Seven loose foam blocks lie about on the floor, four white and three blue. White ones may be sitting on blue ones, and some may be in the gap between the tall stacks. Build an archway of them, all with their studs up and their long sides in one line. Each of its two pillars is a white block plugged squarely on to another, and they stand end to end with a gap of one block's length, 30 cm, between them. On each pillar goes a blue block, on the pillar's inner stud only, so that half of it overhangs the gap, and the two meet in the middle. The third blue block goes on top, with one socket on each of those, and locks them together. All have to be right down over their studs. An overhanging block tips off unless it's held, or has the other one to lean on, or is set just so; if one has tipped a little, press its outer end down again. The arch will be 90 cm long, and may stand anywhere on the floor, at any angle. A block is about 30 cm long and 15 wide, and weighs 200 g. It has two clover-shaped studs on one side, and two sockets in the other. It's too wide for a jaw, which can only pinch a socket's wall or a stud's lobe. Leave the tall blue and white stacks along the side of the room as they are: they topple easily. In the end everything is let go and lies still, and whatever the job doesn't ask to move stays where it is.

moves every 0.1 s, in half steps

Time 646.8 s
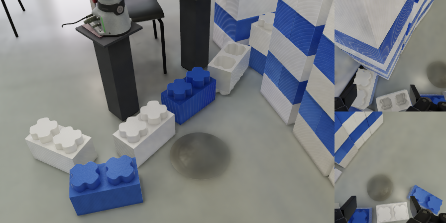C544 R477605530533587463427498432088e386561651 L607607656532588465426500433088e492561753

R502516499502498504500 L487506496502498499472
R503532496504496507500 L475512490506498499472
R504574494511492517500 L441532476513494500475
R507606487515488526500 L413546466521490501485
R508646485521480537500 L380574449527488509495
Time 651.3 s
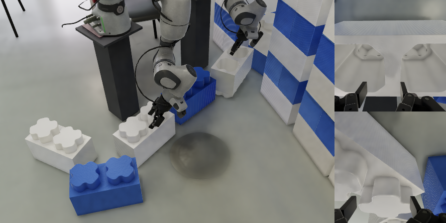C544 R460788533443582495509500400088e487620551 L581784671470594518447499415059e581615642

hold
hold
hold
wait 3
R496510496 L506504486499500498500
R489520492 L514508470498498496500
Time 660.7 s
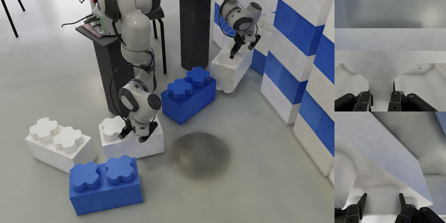C544 R428798527450582527453500412054e458631531 L579789667475596515448500414026e585620645

R502506499500500500534
R500506500500500500534
R500506500500500500534
R499506498500500500526
R499506498500500500516
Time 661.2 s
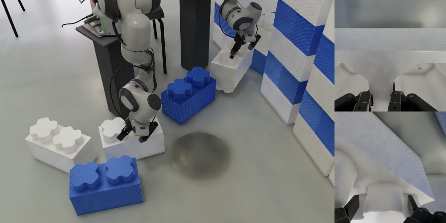C544 R428798527450582527453500412085e458631531 L579789667475596515448500414026e585620645

R499506498500500500507
R499506498
R499506498
R499506498
R499506498
R499506498
R500506500
R500506500
R507492496 L504484507
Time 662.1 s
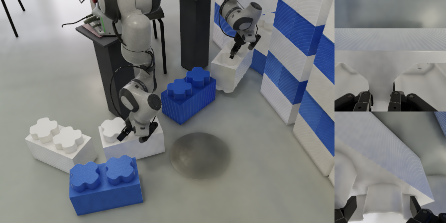C544 R428799526450582527453500412088e458631531 L579789667475596515448500414026e585619645

R516478492 L507470514503502496490
R530452485 L514428527
R545426477 L518392536503502496490
R561394474 L514346536497502504490
R571368475503502501500 L509314536493502513490
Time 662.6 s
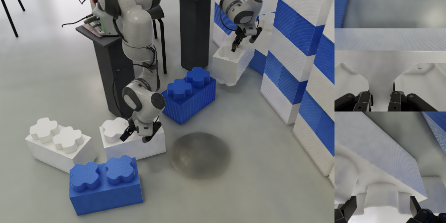C544 R434793522451583526452500412088e459625530 L582778673478596518448505415026e585609646

R580336498511514499500 L488290522485500523490
R586312519518524500500 L469278509478498536490
R584306556526540498500 L444278486464494545490
R581308580532552497500 L426280468456492551490
R576322605534558496500 L412300446442490554490
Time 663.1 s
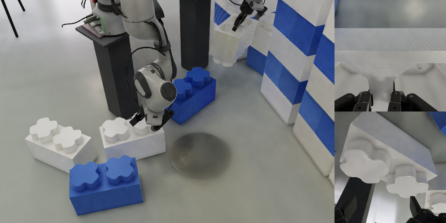C544 R452765526459579546435511425088e456603530 L579745673459591504451481415026e583576657

R571336619534562496500 L409318432431488555490e502350654
R571348630535562498500 L416348419424484554490e528404643
R571356635536564500500 L424372413419482552490
R570360637537564502500 L433400404418478555490
R567362636536566504500 L437420398419476557490
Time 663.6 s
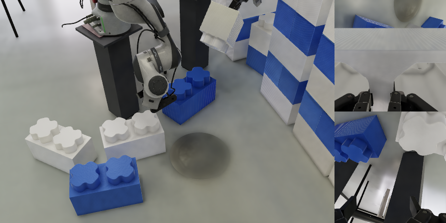C544 R469741547489564576412529462088e445588530 L562721659433564462477433429026e588562677

R563364636537566506500 L439442394421478560490
R561364637538564508500 L442464390423480564490
R559366638539562510500 L440482396423484568490
R560366640539562511500 L437494402422488571490
R554374634539558511500 L426504416426490571490
